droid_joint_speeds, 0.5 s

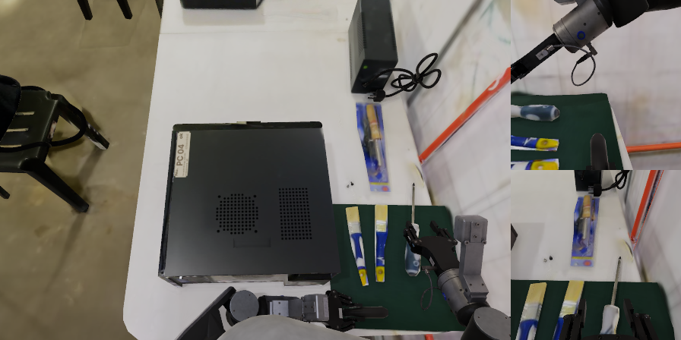R joints -36 45 3 -126 43 25 -14, 394 -258 94, 82 17 -55, 20 -98 0, 47. L joints 25 8 30 -97 16 -8 -44, 195 -148 22, 19 -95 -26, -98 -20 -1, 21. Camera 112 63 831, 42 9 -90, 21 -98 0

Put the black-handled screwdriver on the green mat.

[0.00, 0.00, 0.00, 0.00, 0.00, 0.00, 0.00, 0.34, -0.04, 0.04, 0.05, 0.00, -0.04, 0.02, 0.04, 0.50]
